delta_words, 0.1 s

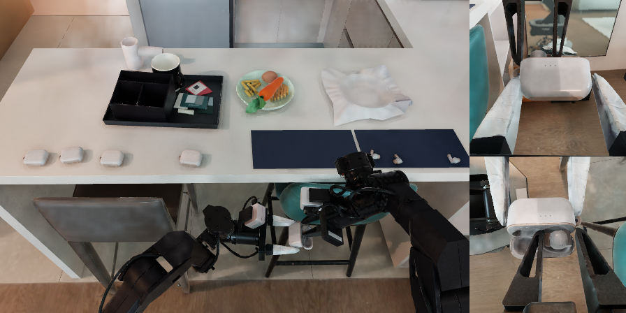R 175 702 344, -59 81 5, 11 1 99, 29. L 146 720 332, 99 -7 -10, -10 -2 -99, 60. Camera 749, 1 79 62, 100 -1 0

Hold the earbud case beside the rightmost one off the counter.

R right 3 up 2 tipaway 0 close 1 L close 40
